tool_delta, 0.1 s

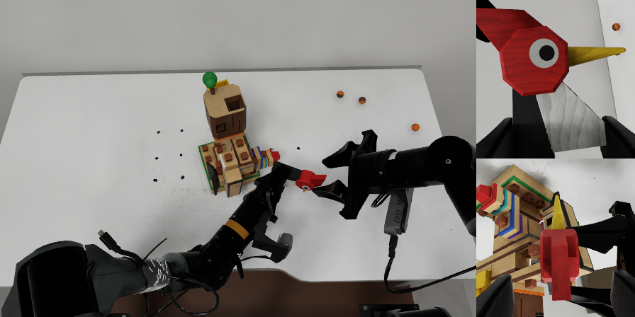R 150 597 253, -61 76 21, -38 -5 -93, 56. L 76 644 271, 60 9 79, -6 100 -6, 51. Camera 850, -1 90 44, 100 1 0

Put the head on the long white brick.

R500500500500500500499 L500500500500500500459
